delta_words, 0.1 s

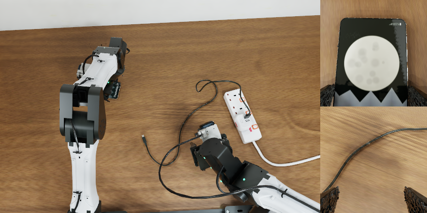R 112 820 224, -26 70 67, 92 -2 38, 62. L -259 888 454, -53 85 6, 13 1 99, 72. Camera 902, -3 92 39, 100 3 0

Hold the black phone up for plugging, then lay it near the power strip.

R left 30 up 18 away 12 tipaway 3 cw 3 tipleft 2 close 6 L right 10 down 1 near 6 tipright 2 open 14
